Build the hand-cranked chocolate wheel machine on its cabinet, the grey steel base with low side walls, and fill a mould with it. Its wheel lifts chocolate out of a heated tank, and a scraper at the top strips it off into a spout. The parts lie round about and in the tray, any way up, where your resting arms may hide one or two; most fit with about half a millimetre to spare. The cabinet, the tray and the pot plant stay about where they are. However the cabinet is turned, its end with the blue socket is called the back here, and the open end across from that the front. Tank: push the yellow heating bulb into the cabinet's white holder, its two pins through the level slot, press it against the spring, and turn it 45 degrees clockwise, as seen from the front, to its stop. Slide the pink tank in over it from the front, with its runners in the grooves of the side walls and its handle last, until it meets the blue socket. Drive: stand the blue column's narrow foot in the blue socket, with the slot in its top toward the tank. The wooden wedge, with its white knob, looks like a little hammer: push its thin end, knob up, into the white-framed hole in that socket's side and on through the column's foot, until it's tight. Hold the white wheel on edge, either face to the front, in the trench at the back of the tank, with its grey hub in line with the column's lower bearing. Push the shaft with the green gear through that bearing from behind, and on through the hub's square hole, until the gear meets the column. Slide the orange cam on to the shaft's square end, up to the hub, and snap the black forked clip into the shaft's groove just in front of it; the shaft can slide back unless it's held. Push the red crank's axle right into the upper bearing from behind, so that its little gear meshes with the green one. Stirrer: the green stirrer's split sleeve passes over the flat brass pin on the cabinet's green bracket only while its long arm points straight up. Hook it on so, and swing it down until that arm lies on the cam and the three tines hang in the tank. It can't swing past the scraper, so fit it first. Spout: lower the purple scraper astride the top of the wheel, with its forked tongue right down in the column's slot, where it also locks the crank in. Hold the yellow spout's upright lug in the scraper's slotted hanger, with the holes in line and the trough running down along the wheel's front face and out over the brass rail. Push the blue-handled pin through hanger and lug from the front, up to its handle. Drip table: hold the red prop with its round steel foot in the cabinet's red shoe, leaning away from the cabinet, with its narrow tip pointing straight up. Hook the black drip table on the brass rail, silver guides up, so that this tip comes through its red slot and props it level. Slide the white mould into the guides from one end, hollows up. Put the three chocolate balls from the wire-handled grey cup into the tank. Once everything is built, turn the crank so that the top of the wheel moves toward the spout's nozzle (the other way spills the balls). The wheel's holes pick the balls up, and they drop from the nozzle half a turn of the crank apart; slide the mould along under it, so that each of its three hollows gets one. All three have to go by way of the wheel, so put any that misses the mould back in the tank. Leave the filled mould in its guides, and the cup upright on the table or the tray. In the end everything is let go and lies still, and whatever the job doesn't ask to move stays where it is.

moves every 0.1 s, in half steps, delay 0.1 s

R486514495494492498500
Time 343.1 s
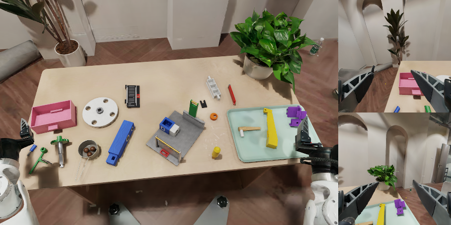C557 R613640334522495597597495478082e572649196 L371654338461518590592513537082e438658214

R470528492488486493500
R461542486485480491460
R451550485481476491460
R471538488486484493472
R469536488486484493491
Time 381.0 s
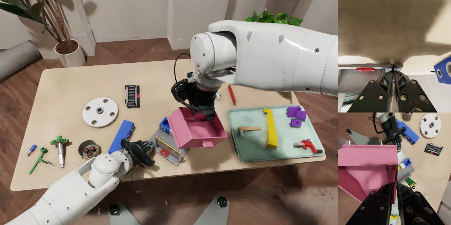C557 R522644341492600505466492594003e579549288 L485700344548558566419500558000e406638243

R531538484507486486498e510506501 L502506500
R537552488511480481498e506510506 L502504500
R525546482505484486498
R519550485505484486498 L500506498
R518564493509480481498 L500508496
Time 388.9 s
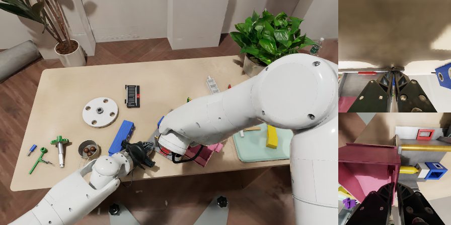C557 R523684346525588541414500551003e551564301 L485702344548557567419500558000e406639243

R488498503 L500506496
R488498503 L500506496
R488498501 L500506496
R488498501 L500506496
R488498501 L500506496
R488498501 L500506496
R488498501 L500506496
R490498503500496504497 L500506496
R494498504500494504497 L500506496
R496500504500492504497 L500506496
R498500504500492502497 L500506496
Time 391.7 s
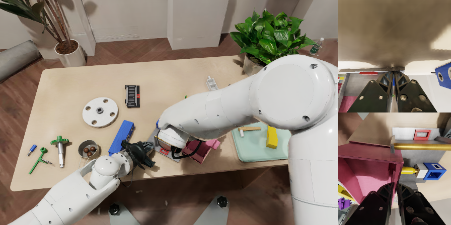C557 R521685349523589540412501548004e550565301 L485702344548557567419500558000e406639243

R486498499 L500506494
R486500499 L502506494
R486500499 L502506494
R486498499 L500506494
R488498499498494502497 L500506494
R492500498498490502497 L502506494
R496500498498488504497 L502506494
R498500496498490504496 L500506494
R502498496498490502496 L500506494
R504498496496490502496 L502506494
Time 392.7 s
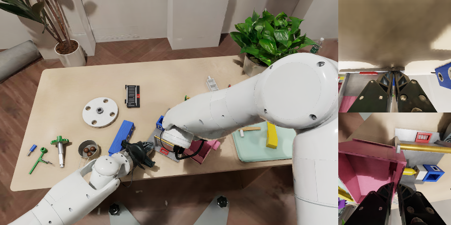C557 R521685349519590540409500542005e552564301 L485702344548557567419500558000e406639243

R502498498498494502496 L502506494
R500496498 L500506494
R500496498 L500506494
L502506494
L502506494
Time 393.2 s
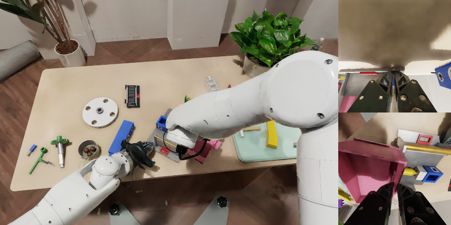C557 R522684348516590540408500538005e553563300 L485702344548557567419500558000e406639243

L500506494
L500506494
L502506494
L502506494
L500506494
R494500502496500500496 L500506494
R488500505 L502506494
R484500507494500500496 L502506494
R486500505 L500506494
R488500505 L500506494
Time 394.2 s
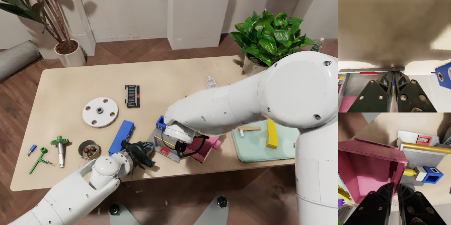C557 R521684349518592536408503538005e552563300 L485702344548557567419500558000e406639243

R500500500500500500496 L502506494
L502506494
L500506494
L500506494
R494500504 L502506494
R490502507500500504496 L502506494
R487502509 L500506494
R489500509 L500506494
R490500505 L502506494
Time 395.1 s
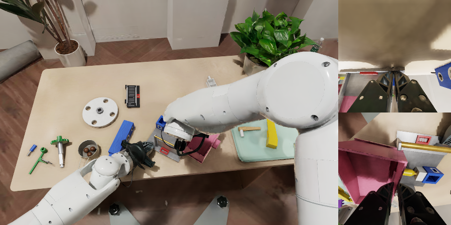C557 R521684349518592535408503539005e552564300 L485702344548557567419500558000e406639243

R490500503 L502506494
R492498503 L500506494
R492498503 L500506494
R492500503 L502506494
R492500503 L502506494
R492500503 L500506494
R494500504 L500506494
R496500504502500504496 L502506494
R498500502 L502506494
R498498502 L500506494
R494498506 L500506494
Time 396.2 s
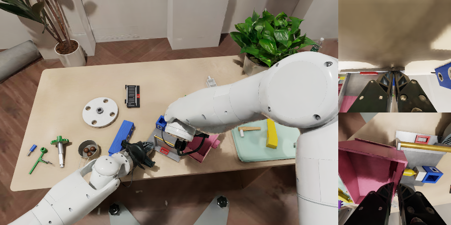C557 R521684349516592535408502539005e553564300 L485702344548557567419500558000e406639243

R488498507 L502506494
R483500509 L502506494
R481500509 L500506494
R479500509 L500506494
R477500509 L502506494
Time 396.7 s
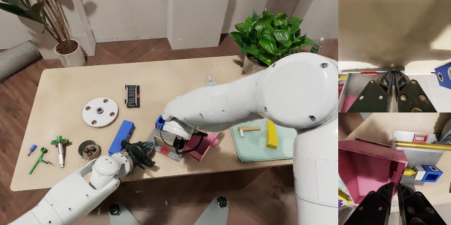C557 R520684351517592535408502539005e552564301 L485702344548557567419500558000e406639243

R480500505 L502506494
R482500501 L502506494
R484500499 L502506494
R484500499 L502506494
R484500499 L502506494
R484500499 L502506494
R484500499 L502506494
R484500499 L502506494
R490500497 L502506494
R494500494 L502506494
R499500492 L502506494
